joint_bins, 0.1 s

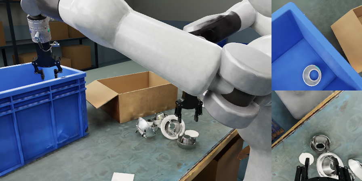R joints 117 18 -108 -112 29 27 71, 274 6 111, 0 0 -100, 50 87 0, 53. L joints -116 25 134 -24 -60 53 -78, 624 349 252, 30 -17 -94, -50 -87 0, 37. Camera -195 628 479, 73 -60 -33, -63 -77 0

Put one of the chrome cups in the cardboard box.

128 128 128 128 128 128 128 190 128 128 128 128 128 128 128 139
